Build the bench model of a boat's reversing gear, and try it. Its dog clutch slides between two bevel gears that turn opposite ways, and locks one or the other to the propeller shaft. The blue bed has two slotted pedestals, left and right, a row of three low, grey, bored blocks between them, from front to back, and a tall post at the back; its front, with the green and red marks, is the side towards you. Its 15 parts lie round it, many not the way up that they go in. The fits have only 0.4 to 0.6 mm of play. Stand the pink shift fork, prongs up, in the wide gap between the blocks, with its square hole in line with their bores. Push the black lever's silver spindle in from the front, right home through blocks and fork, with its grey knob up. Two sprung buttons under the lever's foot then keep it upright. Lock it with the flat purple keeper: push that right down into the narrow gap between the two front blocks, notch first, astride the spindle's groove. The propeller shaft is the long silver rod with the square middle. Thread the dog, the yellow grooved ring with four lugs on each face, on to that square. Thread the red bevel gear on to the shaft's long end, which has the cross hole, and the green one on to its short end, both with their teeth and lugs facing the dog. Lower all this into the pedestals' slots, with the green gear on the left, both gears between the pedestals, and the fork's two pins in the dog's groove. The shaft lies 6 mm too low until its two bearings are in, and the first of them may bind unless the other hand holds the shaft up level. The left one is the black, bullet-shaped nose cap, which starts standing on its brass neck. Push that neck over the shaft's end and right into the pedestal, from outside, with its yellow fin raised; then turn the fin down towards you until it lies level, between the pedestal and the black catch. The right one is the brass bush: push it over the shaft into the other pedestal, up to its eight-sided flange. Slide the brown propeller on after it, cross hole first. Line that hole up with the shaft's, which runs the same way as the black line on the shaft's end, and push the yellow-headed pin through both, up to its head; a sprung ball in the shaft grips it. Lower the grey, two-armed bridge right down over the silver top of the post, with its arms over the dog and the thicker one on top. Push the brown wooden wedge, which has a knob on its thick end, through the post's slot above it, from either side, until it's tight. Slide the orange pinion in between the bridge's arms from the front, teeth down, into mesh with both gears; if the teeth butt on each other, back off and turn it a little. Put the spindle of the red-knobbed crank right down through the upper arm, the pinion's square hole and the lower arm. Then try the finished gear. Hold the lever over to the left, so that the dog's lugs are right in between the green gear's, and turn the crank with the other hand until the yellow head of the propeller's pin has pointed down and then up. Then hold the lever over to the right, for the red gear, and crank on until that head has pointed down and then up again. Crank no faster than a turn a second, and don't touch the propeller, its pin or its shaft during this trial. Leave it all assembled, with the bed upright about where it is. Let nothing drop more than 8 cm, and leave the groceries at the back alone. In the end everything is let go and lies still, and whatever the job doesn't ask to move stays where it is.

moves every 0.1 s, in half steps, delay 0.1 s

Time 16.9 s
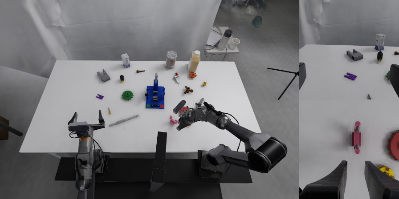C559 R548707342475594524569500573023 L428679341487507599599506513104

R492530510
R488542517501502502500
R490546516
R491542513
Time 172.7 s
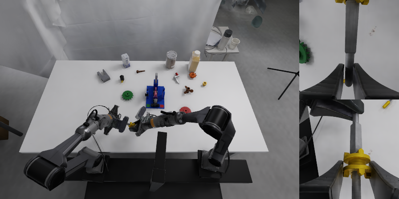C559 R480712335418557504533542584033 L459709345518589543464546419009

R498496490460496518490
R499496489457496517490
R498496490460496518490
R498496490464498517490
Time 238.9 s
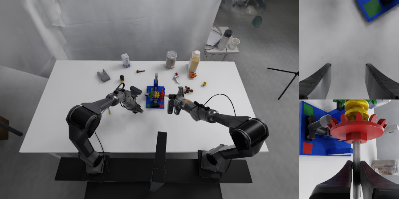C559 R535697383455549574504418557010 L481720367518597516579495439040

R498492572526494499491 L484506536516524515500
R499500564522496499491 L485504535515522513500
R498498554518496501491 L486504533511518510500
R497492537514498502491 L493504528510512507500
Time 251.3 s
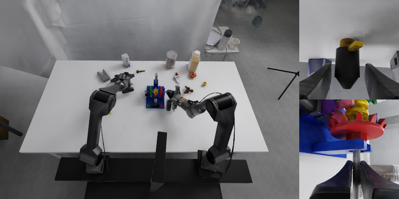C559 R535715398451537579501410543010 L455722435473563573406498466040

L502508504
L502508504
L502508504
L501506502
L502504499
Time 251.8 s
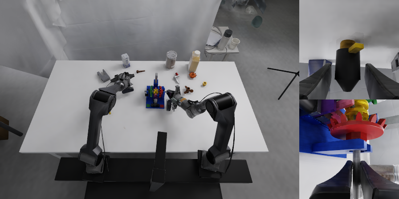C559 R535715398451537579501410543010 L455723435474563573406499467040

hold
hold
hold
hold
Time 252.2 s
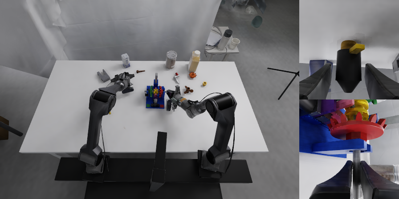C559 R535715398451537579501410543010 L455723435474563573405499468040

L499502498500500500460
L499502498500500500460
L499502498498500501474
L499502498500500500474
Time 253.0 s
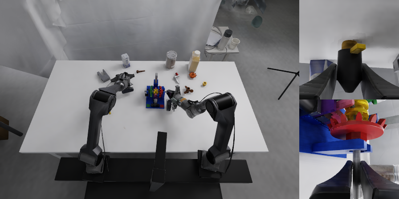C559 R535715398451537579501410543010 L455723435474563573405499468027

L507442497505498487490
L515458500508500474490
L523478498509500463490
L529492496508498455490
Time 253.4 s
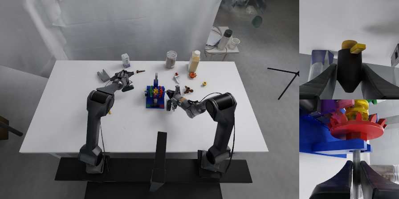C559 R535715398451537579501410543010 L456718434478564574406507466027

L532494494506496451490
L535490490505496449490
L536488488504496447490
L536486483503496448490
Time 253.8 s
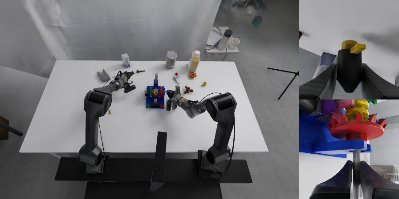C559 R535715398451537579501410543010 L461720432496567574414535464027

L535484481501496449490
L536484477496496449490
L537484474496496449490
L537484470492496449490
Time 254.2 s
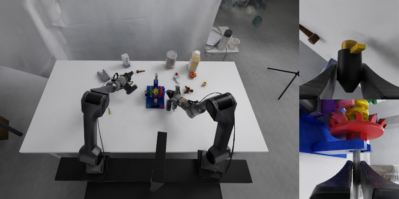C559 R535715398451537579501410543010 L465721429510568573424553461027

L539482469491494447490
L537482465487494449490
L538480463485494449490
L537480461484494450490
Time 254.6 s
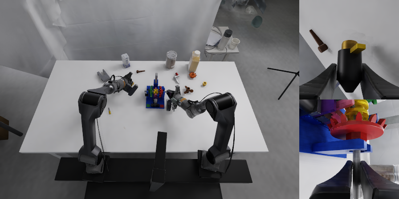C559 R535715398451537579501410543010 L470721423526568568443568454027

L536480459482494451490
L535480455480496452490
L534478454479496455490
L535476451477496455490
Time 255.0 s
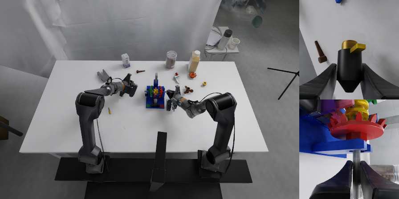C559 R535715398451537579501410543010 L476721415542567560465574442027

L535476451475496454490
L532476450474496457490
L528476452475496461490
L523476463481496469490
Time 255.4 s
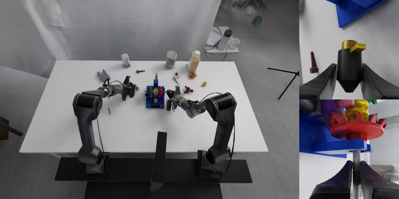C559 R535715398451537579501410543010 L480720406555565552483570430027

L522476472486498475490
L523478478489498481490
L522478481490500483490
L520480482493500485490
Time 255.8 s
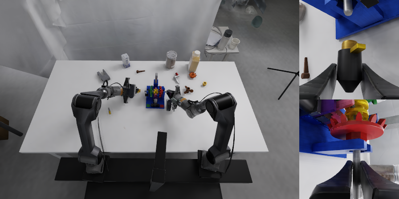C559 R535715398451537579501410543010 L482719402561564548491565425027

L520480482493500485490
L523480487497500488490
L525480493498498490490
L523480498498498492490
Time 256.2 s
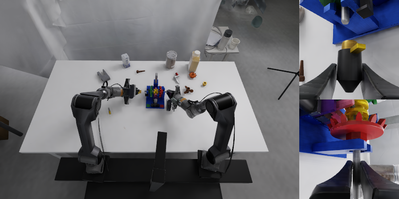C559 R535715398451537579501410543010 L484719400563563546493563423027

L520480500499498494490
L513482500502498495490
L510482502
L508482503
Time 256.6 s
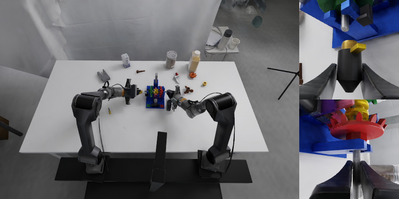C559 R535715398451537579501410543010 L486718400564562545495562422027

L508484503
L507484501
L505488502
L503492501
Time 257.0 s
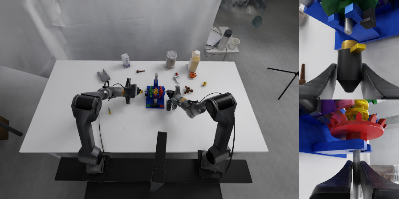C559 R535715398451537579501410543010 L486717400564561546495563422027

hold
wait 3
L505500497497500499490
L509502496
L512500497
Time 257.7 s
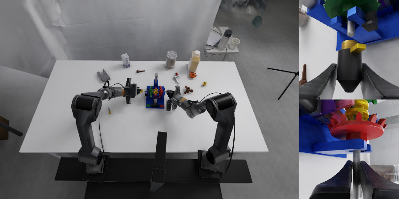C559 R535715398451537579501410543010 L487716400565561546496563422027

L510500498
L504500500
hold
L495502504
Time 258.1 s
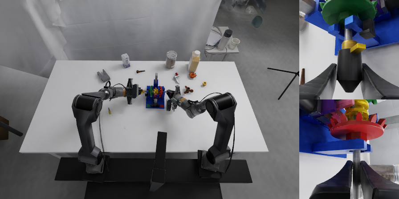C559 R535715398451537579501410543010 L489716399565561545495563422027

L495502504
L497502503
L497502503
hold
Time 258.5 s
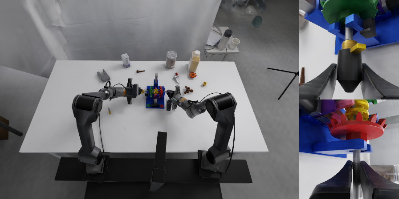C559 R535715398451537579501410543010 L488716399565561546496562422027

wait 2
L503502501499500498490
L506504499497502497490
L509506500
L513506500497500499490
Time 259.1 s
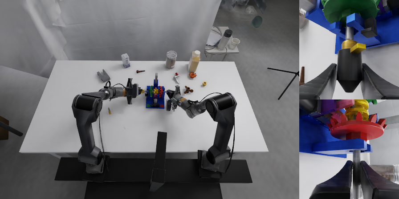C559 R535715398451537579501410543010 L488716399565561546497562422027

L518504501
L521504502
L517504503
L514504502
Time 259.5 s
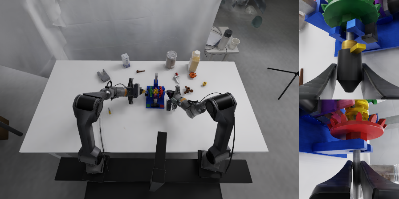C559 R535715398451537579501410543010 L490716399565561545497561421027

L508502503
L506498504502502499490
L505498502
L505498502
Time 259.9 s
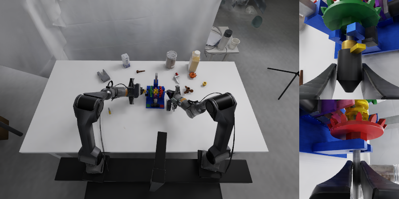C559 R535715398451537579501410543010 L491716399565561545497561421027

L503500503
L505498502
L503498503
L503498503
L505498502
L503498503
L503500501
L503500501
hold
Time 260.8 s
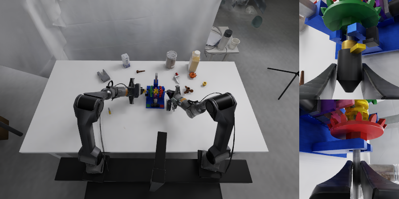C559 R535715398451537579501410543010 L491716400565561545496562422027

hold
L504500498
L504500498503502501490
L508502498
L513504499
L515504500498500501490
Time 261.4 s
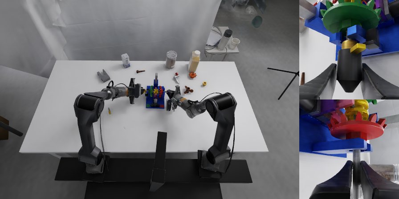C559 R535715398451537579501410543010 L492716400565560546496563422027

L517504499
L516502497
L514502496498500501490
L513500494499502498490
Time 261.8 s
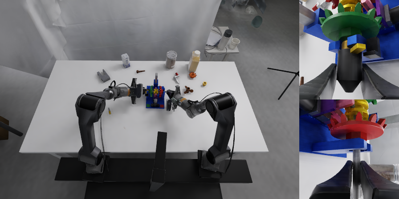C559 R535715398451537579501410543010 L495716400566560545496563422027

L516496491498504496490
L521494488500504496490
L525492486499506494490
L528490485498508492490
L500500500500500500490
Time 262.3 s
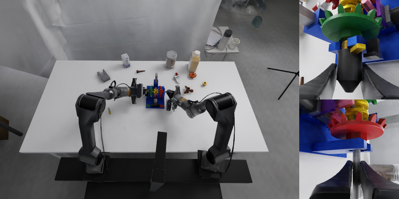C559 R535715398451537579501410543010 L495716400566560545496563422027

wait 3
L505498496504500500490
L508496494506500499490
L512492492514500498490
L516488492520502495490
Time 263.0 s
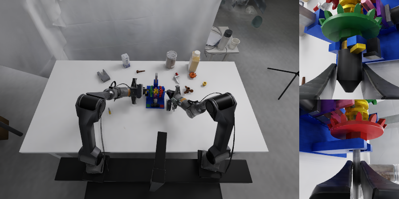C559 R535715398451537579501410543010 L495716400566559547496564424027

L515492493522502496490
L515498493524502495490
L513498494527502496490
L513498494529504496490
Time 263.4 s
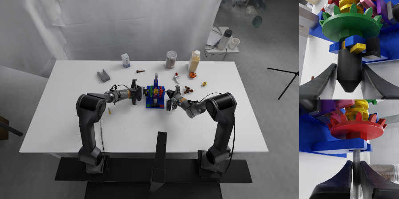C559 R535715398451537579501410543010 L495716400565553555497573432027

L513498494531504497490
L511498495533502496490
L511496495536502497490
L511496495537502498490
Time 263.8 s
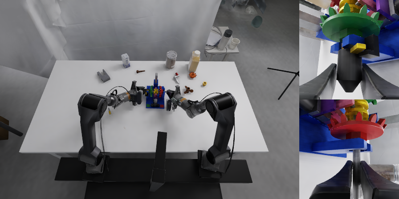C559 R535715398451537579501410543010 L495715401566540564498586448027

L511496495537502498490
L508496494537502498490
L508496494530502499490
L508498494524502500490
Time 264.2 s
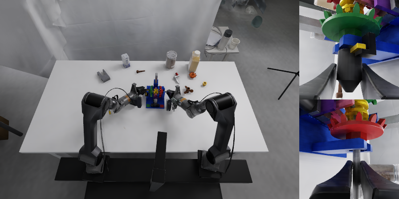C559 R535715398451537579501410543010 L495715401566526571499594466027

L509498496513502500490
L507496497506502499490
L507496497
L507498497
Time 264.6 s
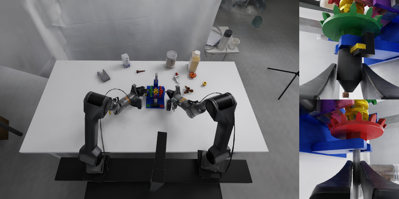C559 R535715399451537579501410543010 L495714401566523572499596470027

L507498497
L507498497
L507498497
L507498497
L507498497
L507496497
R500500500499500498514 L505498497
R500500500499500498509 L503498497500500500490
R504490489500498500506 L503498497500500500514
R507478477503496501500 L503498497500502500509
R524478460501500502500 L491490486502502499506
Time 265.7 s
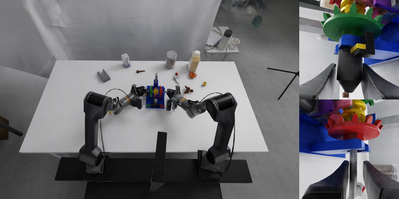C559 R535713398450536579501409542019 L495714401565523572499596471037

R542482452497504503500 L480484476504502500500
R562496472491512513500 L466490469495498503500
R575512490483518521500 L452502472486492502500
R578520506480522529500 L445508495476482500500
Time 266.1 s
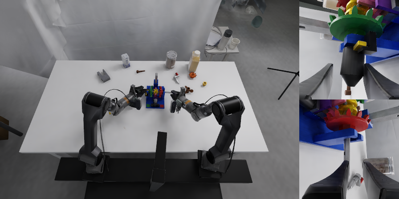C559 R542710393452535580507410543019 L493712399565522573500596471036

R578520512480524533500 L441514516466474498500
R575522514479524536500 L438520522462468498500
R572528513478524539500 L436522523459466497500
R568528513478524539520 L437520520461464496500
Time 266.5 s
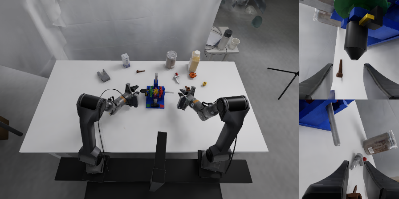C559 R555711397457533584531418548019 L485713401556533576506590457036

R566526514478522539520 L436516519460464494500
R565524516480522538511 L435514512462462493500
R566522518483522539500 L434512509463460491500
R566522518483524539500 L433510502463460491500
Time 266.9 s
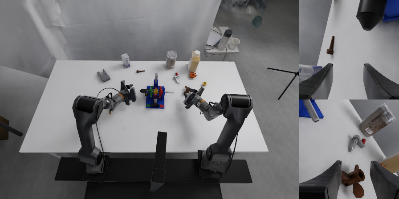C559 R568715400463533587558435549039 L475715404540548578521578441036

R566522520483524539500 L434508500465460490500
R566522520484524541500 L436508494465460490500
R566522520484524541500 L437508492466460489500
R568522519484524541500 L438508485466458489486
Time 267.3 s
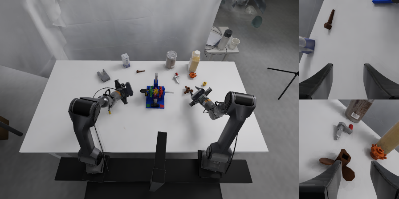C559 R578716403468532589576452544039 L467716405529558576537567435036

R569522521483524539500 L439506482468458488486
R574522521483524539500 L443504476467458486494
R575524520483526539500 L444504473467458486500
R579524519483526539500 L446504470469458486500
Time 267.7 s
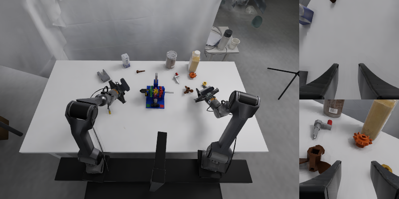C559 R591717408475531592592477533039 L458716402516570570558550436022

R579524519483528539500 L447504467469458486500
R568522513486522531500 L452504463469458486500
R555522510487518524500 L455504459469458486500
R530522504489510514500 L458504456469458486500
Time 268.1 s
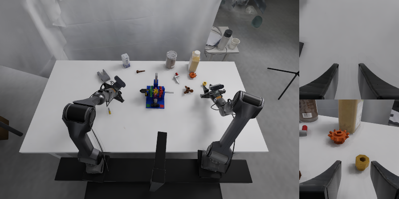C559 R602718412482531593598497520039 L451716398507579561575535445022

R514520498491504504500 L459504453467458486500
R505520496494500501500 L461502450468458488500
R502518495493500499500 L464502446468458488500
R502518495493500499500 L468502444470458487500
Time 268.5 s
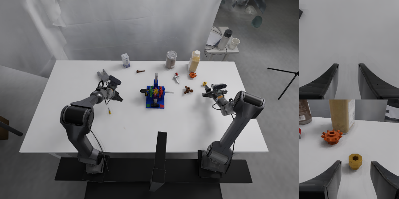C559 R604718412483532593598500518039 L447717392502586550587523457022

R502518495495500498500 L470502444470458487500
R501514497 L472500440468456488500
R501510497 L476500438468456488500
R501506497 L480500437468458488500
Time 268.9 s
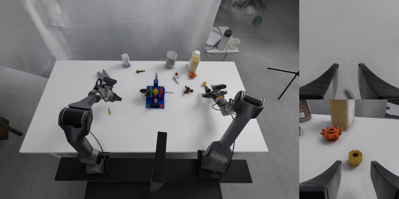C559 R604720412483534593598500518039 L444717384499593537596511476022

L481500436466458489500
L483498435466458489500
L484498437467460491500
L488498450475472494500
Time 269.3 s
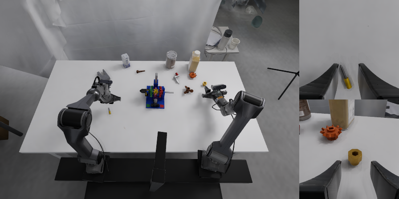C559 R604720411483534593598500518039 L442717376499598521600502497022

L491498456479476497500
L491498460481480498500
L491498460481480498500
L491498462481482498500
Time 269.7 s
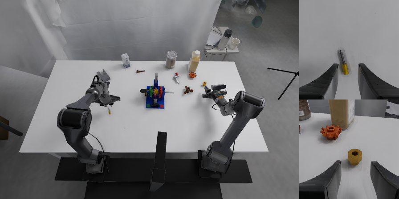C559 R604720411483534593598500518039 L442716371500599511599498511022

L491496467484486499500
L492496468484486499500
L491496467484486499500
L492498468484486499500
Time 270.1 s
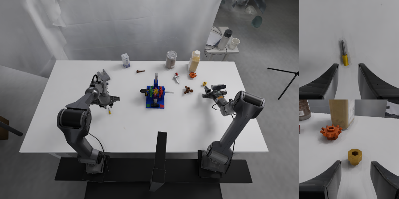C559 R604720411483534593598500518039 L442716368502600506598497519022

L492498473487490501500
L493498479490494502500
L492500482492496502500
L492500484492498502500
